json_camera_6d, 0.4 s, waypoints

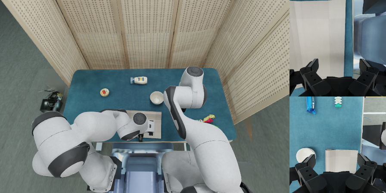R 216 45 932, 1 47 88, -1 88 -47, 85. L -23 256 1079, 1 43 90, -5 90 -43, 85. Camera 1166, -1 -50 -87
{"right": {"position": [0.216, 0.045, 0.932], "rotation": [1.000, 0.008, -0.015, -0.014, 0.884, -0.468], "gripper": 0.085}, "left": {"position": [-0.023, 0.256, 1.079], "rotation": [0.999, 0.045, -0.030, -0.053, 0.900, -0.432], "gripper": 0.085}}

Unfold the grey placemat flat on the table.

{"right": {"position": [0.216, 0.045, 0.932], "rotation": [1.000, 0.008, -0.015, -0.014, 0.884, -0.468], "gripper": 0.085}, "left": {"position": [-0.024, 0.268, 1.095], "rotation": [0.998, 0.041, -0.039, -0.054, 0.896, -0.440], "gripper": 0.045}}
